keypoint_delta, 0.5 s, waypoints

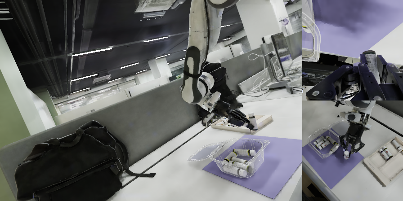R 358 304 657, 51 72 -48, 67 2 75, 22. Camera 388, -2 6 100, 93 37 0

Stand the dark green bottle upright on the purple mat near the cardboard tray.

R502564531500487490477482449
